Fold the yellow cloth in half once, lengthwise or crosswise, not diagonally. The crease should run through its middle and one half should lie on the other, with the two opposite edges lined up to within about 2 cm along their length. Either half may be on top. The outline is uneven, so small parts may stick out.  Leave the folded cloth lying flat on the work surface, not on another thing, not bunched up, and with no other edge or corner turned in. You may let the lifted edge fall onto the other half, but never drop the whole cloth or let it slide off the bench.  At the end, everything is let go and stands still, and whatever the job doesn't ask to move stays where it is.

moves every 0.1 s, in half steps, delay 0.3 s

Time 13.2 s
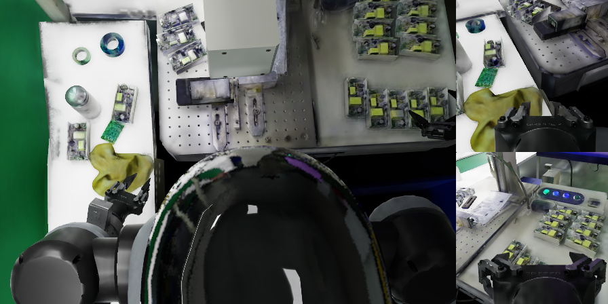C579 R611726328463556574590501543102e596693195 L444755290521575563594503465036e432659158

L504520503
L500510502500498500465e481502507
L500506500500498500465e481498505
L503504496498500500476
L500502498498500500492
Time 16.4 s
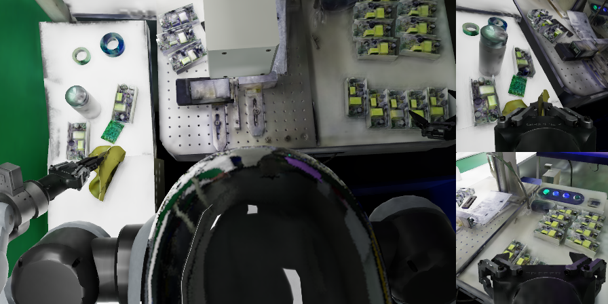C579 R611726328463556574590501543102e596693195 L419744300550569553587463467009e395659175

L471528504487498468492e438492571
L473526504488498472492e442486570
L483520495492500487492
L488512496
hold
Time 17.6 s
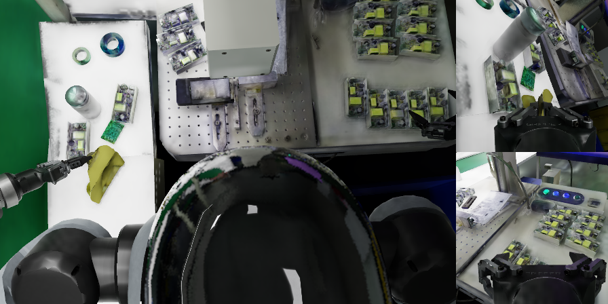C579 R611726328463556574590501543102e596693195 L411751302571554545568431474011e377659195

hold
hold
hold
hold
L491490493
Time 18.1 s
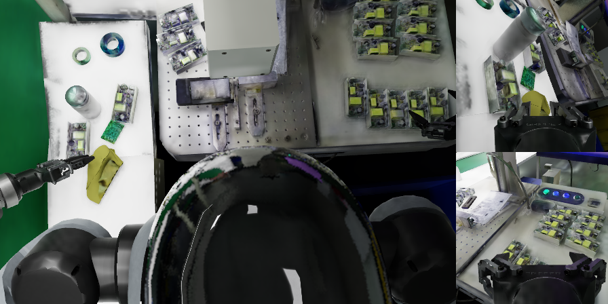C579 R611726328463556574590501543102e596693195 L411751302571554545568431474034e377659194

L480480485498500498500
L461462476
L448450468e490440488
L444446469e492436489
L450450470
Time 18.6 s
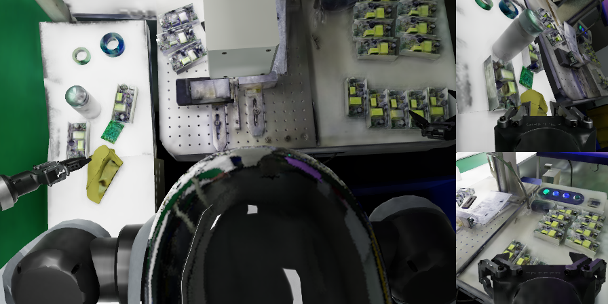C579 R611726328463556574590501543102e596693195 L409748299572553545567430474034e376656194

L470470483
L487492494
hold
hold
hold
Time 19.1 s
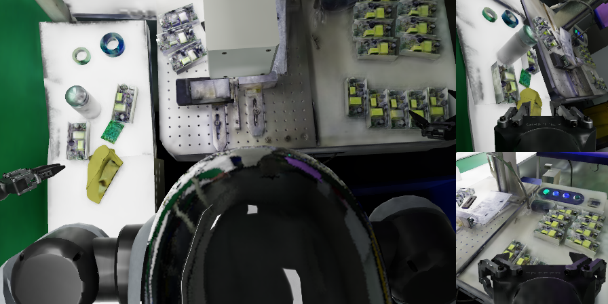C579 R611726328463556574590501543102e596693195 L399738294572553545567431474034e376646191

hold
hold
hold
hold
hold
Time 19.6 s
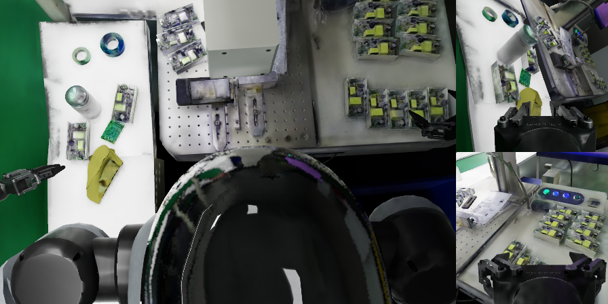C579 R611726328463556574590501543102e596693195 L399738293572553545567431475034e376646191

hold
hold
hold
hold
hold
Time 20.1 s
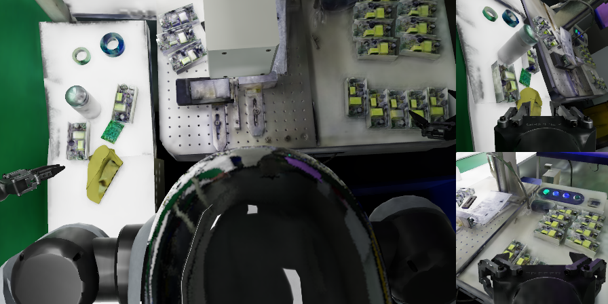C579 R611726328463556574590501543102e596693195 L399738293572553545567430475034e376646191

done
